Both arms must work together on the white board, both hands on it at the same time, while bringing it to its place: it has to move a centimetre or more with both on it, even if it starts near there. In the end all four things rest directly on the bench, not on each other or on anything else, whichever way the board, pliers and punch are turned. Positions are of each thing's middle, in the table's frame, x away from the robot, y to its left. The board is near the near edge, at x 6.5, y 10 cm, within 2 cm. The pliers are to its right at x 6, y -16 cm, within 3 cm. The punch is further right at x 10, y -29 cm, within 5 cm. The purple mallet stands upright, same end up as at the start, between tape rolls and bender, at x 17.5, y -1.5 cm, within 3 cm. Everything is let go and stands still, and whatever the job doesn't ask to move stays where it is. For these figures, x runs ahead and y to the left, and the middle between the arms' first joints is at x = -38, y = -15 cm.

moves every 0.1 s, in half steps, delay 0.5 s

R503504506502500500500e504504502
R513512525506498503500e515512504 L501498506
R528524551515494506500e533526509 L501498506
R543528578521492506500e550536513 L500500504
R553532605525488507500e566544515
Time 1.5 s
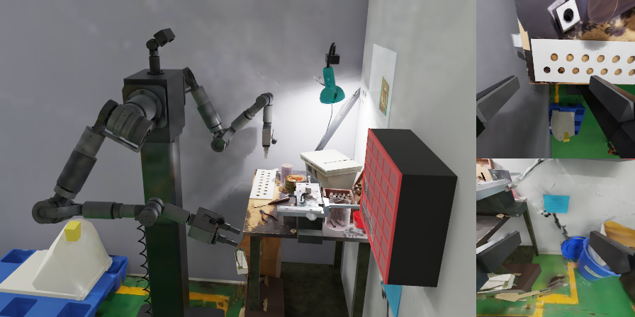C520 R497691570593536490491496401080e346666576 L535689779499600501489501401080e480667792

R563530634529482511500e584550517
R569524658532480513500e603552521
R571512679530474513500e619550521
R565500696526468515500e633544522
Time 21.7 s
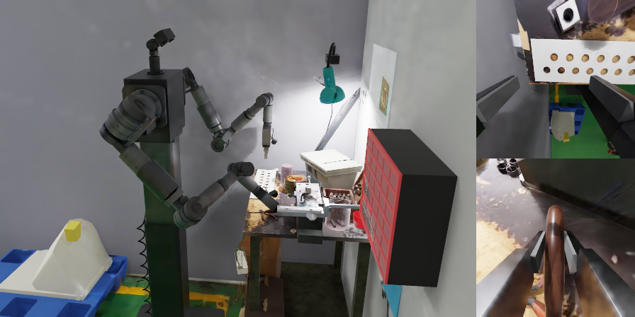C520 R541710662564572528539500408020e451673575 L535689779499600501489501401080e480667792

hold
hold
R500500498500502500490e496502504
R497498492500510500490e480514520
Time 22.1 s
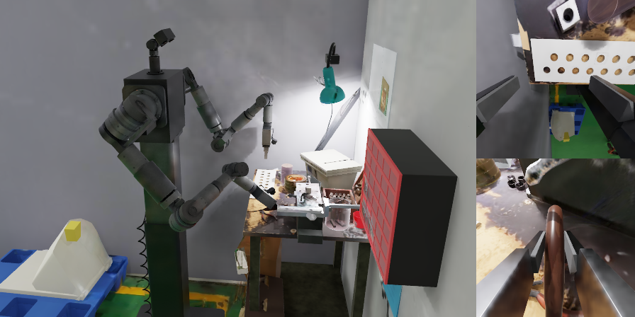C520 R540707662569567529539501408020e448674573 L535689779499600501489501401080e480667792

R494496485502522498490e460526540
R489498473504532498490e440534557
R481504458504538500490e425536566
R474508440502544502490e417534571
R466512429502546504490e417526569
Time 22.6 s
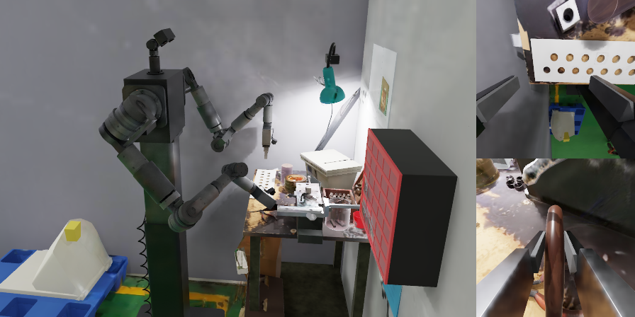C520 R541707660570566526535500406020e445676575 L535689779499600501489501401080e480667792

R460516428502542504490e422518563
R461518438501534506490e437512549
R472514461501522506490e461506530
R489506489500508502490e485502512
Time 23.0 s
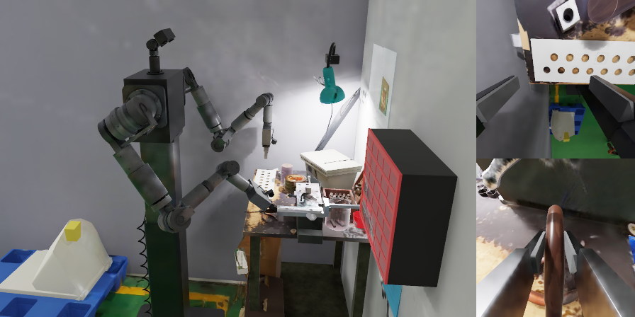C520 R539707649576565505507500400020e432682586 L535689779499600501489501401080e480667792

R496502498
hold
hold
hold
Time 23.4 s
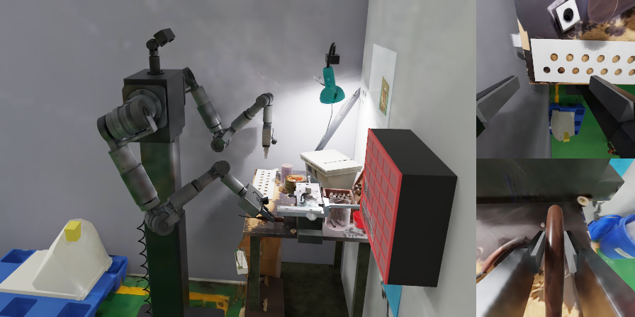C520 R532709636573567486481500402020e420685596 L535689779499600501489501401080e480667792

R506506497
R512510497
R512512497
R514514499
R514514499
R512512497
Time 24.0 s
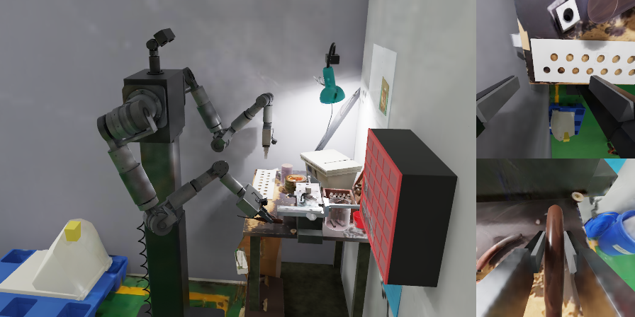C520 R532709636573567486481500402020e420685597 L535689779499600501489501401080e480667792

R508508497
R506506499
R504504500
R504502498
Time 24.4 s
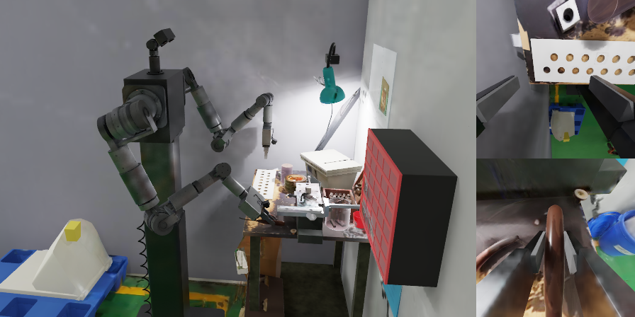C520 R535713636573567486481500402020e421685597 L535689779499600501489501401080e480667792

R502502500502500500519
R500500500500500500519
R500500498500500500510
hold
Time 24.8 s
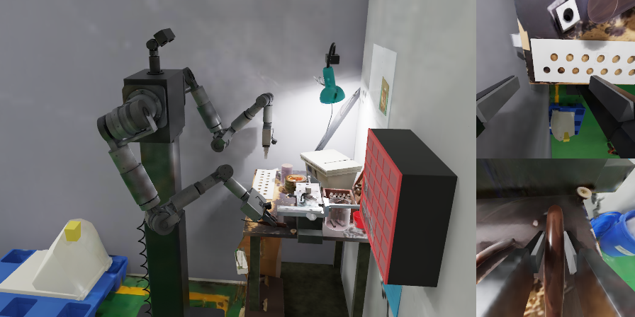C520 R536714635573567486481500402020e421684597 L535689779499600501489501401080e480667792

hold
hold
R496492500
R492484501
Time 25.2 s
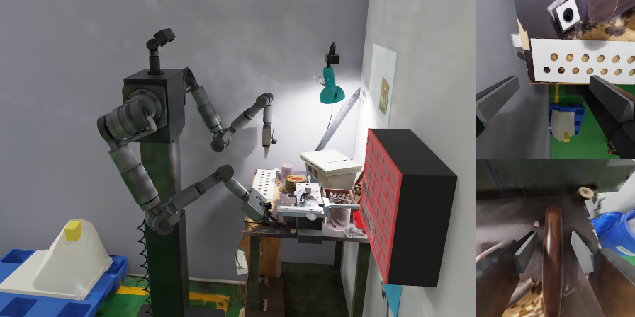C520 R537714636573567487481501402039e422684597 L535689779499600501489501401080e480667792

R492480503
R490478503
R490478503
R490478503
R490478503
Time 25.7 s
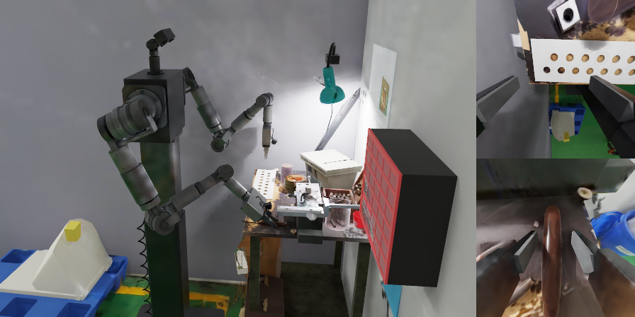C520 R536712635573567487481501402039e421684597 L535689779499600501489501401080e480667792

R492478503
R492480503
R490480503
R490480503
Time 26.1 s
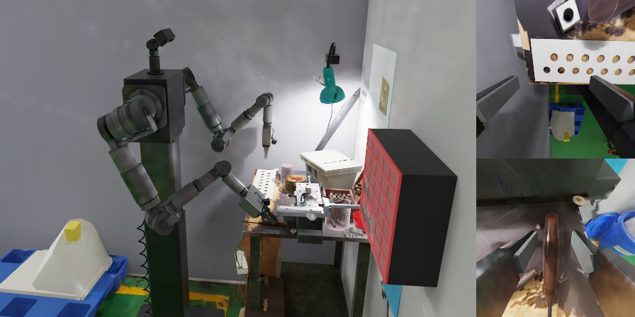C520 R534707636573567486481501402039e421684597 L535689779499600501489501401080e480667792

R492480503
R496488502
R500496502
hold
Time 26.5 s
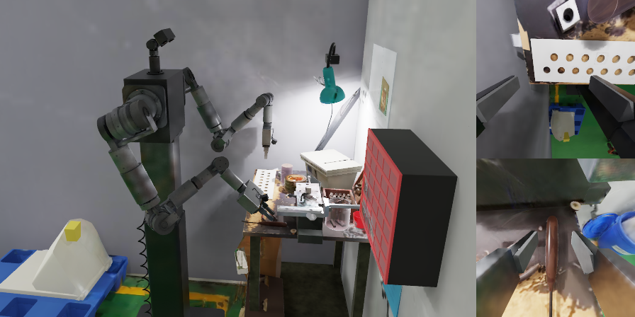C520 R532704636573567486481501402039e421684598 L535689779499600501489501401080e480667792

hold
R503504506504506504500e515496508
R506510519516520516500e553484525
R508508537529536527500e595466544
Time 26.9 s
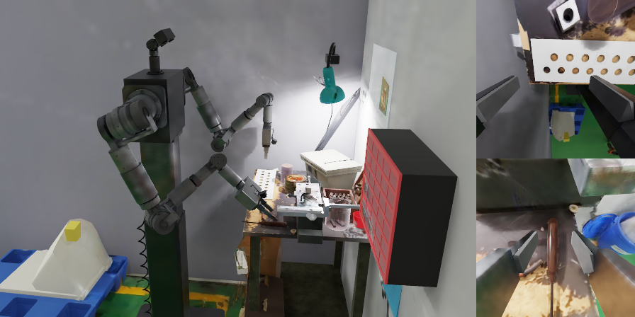C520 R531701636573567486481501402039e422684599 L535689779499600501489501401080e480667792

R506490554532544533500e619448556
R496470561526544533500e619436560
R490458555519538528500e600436554
R494464537510522517500e562456534
R502480516503508506500e526480515
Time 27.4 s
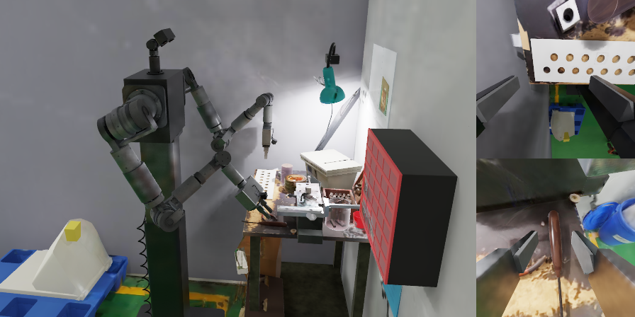C520 R530704640561577484465509407039e431680604 L535689779499600501489501401080e480667792

R503492506
hold
hold
hold
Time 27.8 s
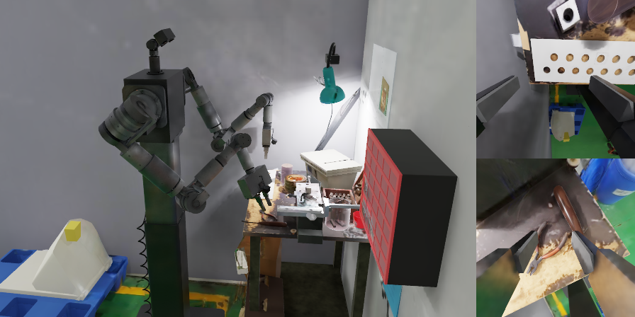C520 R528699650538591483438511422039e449671613 L535689779499600501489501401080e480667792

R500504504502502502500e504498500
R502516516509510507500e516490500
R501528528516520516500e530478503
R498534536521528524500e543468503
R496530541523536528500e549462505
R492522539521538530500e547460505
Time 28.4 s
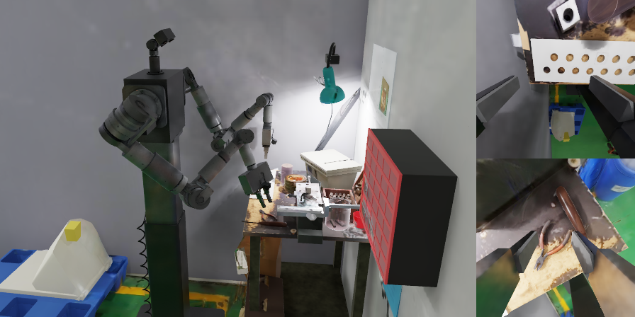C520 R528699650537591483437511423039e453668614 L535689779499600501489501401080e480667792

R492512535517536526500e543460505
R495504527512528521500e535468504
R498500514507516513500e520478502
R499498506503506506500e508492501
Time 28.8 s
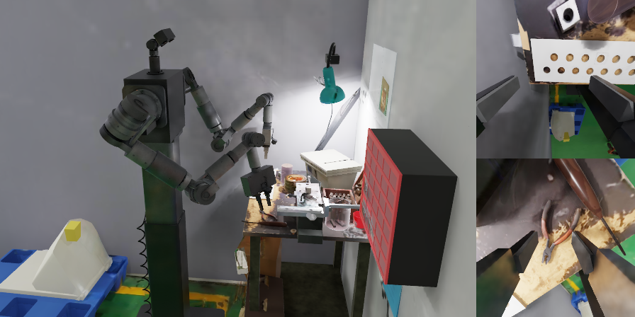C520 R526706658518598492420510440039e459663615 L535689779499600501489501401080e480667792

hold
hold
hold
hold
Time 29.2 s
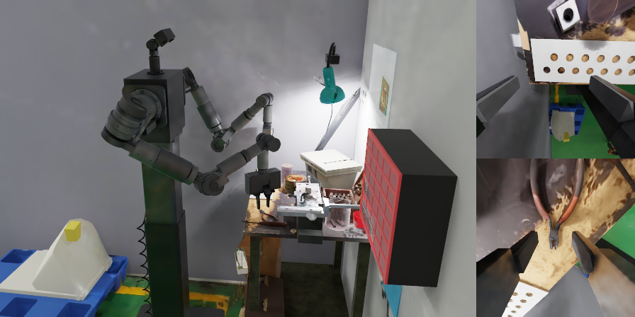C520 R524708664501600500409501459039e466657615 L535689779499600501489501401080e480667792

R500510500500502500506
R498520502500504500506
R496514500
R496514500
R498518502
R498516500e505502487
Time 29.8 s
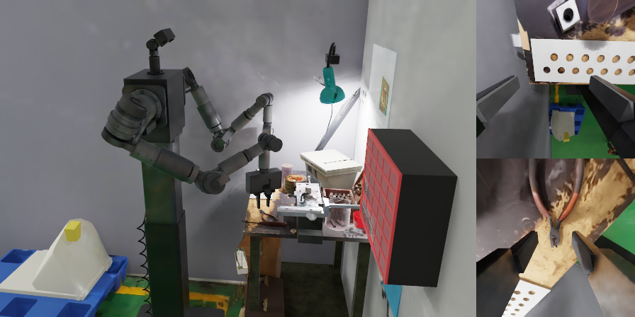C520 R525708664501600500408501460043e466656616 L535689779499600501489501401080e480667792

R500514500e506500485
R504516496
R500514498
R498510498
